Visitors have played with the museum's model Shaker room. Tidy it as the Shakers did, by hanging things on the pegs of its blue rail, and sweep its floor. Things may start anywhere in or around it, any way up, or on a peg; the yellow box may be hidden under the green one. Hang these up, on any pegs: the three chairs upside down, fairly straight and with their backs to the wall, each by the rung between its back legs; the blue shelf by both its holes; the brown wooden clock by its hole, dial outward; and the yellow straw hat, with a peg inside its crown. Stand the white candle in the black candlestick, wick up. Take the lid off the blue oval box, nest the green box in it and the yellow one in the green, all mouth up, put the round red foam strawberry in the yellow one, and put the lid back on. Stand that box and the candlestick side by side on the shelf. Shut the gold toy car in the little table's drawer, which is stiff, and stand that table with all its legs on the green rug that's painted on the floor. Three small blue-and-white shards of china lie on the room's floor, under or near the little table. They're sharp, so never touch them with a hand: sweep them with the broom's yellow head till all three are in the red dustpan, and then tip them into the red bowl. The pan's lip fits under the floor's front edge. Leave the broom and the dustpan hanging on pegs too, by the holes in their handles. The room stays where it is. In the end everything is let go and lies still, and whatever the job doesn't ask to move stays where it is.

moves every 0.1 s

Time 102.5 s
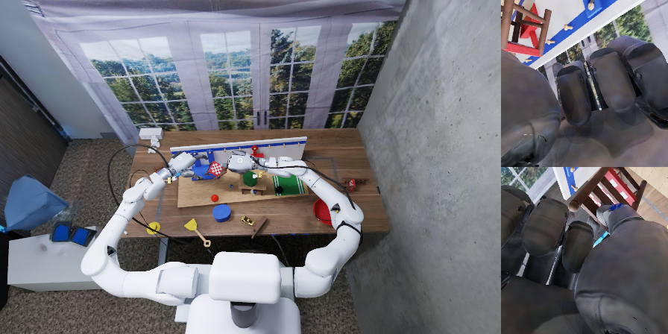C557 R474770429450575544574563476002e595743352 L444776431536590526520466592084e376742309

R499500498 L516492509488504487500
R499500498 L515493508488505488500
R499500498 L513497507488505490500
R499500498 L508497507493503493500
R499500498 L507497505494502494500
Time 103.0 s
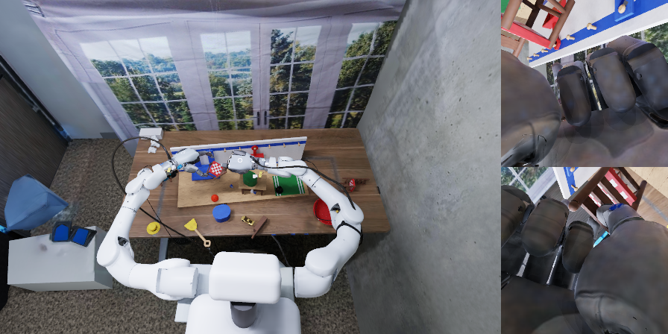C557 R474770429450575544574563476002e595743352 L450775433552586505522481596084e381751319

R499500498 L506500502492502494500
R499500499 L507503502492503494500
R499501499 L505502503495502496500
L505502503495502495500
L505503501493503494500
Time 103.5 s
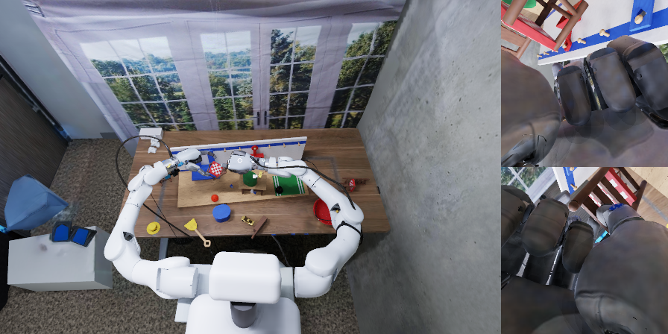C557 R474770428450575544574563476002e595743352 L453776433559580492526491596084e384754325

L504505501494502496500
L502502502497500498500
hold
hold
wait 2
L504509499
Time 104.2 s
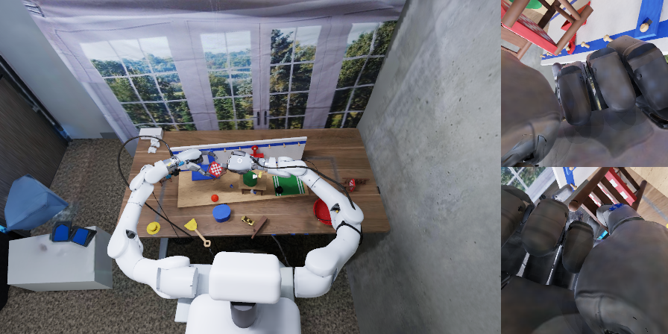C557 R474770428450575543574563476002e595743352 L454777434561578488526494596084e386755327

L507515499
L508518498
L506513498
L505509498
L505508498
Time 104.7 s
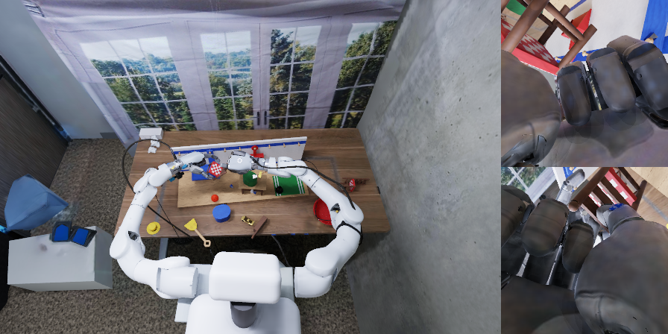C557 R474770428450575543574563476002e595743352 L457783433561578488526495596084e387758327

L506508498
L505508499
L504507499
L504502499500500500479
L503497499500500500479
